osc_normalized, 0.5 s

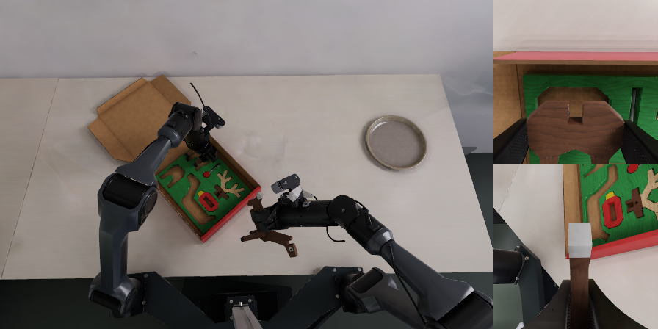R 175 -44 192, 12 78 -61, 47 -59 -66, 10. L 417 122 58, 3 -3 -100, -76 -65 0, 70. Camera 7 -11 956, 37 -1 -93, -2 -100 0

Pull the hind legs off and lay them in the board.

[0.081, 0.037, -0.033, 0.040, 0.425, -0.391, 1.00, -0.007, -0.002, -0.069, 0.010, 0.026, -0.005, 0.42]
